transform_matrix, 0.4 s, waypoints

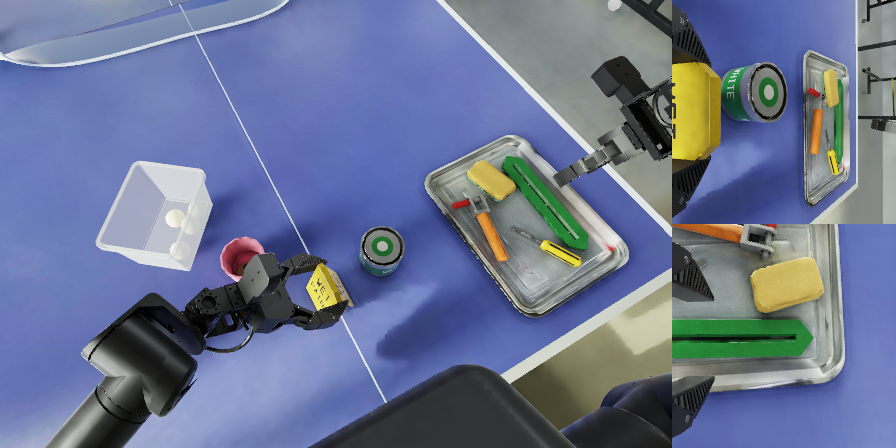R 300 -614 118, 18 0 -98, -1 -100 -1, 71. L 326 -82 83, 1 -83 -55, -100 -1 -1, 80. Camera 145 5 756, 39 -20 -90, -45 -89 0
right matrix: 0.983 -0.009 0.182 0.300 -0.010 -1.000 0.005 -0.614 0.182 -0.006 -0.983 0.118; gripper: 0.071
left matrix: 0.000 -1.000 0.011 0.326 -0.554 -0.009 -0.833 -0.082 0.833 -0.006 -0.554 0.083; gripper: 0.080

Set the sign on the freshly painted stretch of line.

right matrix: 0.984 0.004 0.180 0.300 0.003 -1.000 0.007 -0.615 0.180 -0.007 -0.984 0.118; gripper: 0.072
left matrix: 0.000 -1.000 0.002 0.323 -0.550 -0.002 -0.835 -0.084 0.835 -0.001 -0.550 0.083; gripper: 0.099
